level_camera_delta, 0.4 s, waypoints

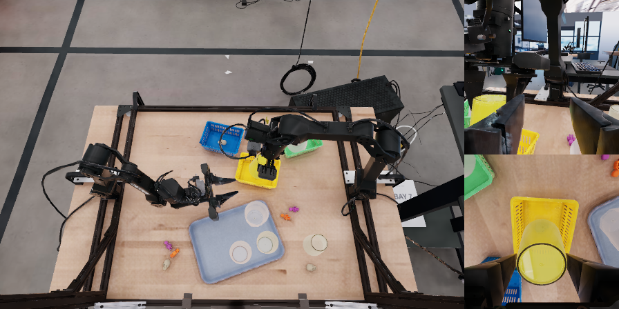R 113 897 378, -19 98 1, -16 -3 -99, 65. L 7 843 270, 97 -13 20, 20 -1 -98, 31. Camera 1030, 1 91 41, 100 -1 0

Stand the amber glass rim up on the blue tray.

R502480492501495527459 L505500502500500500499
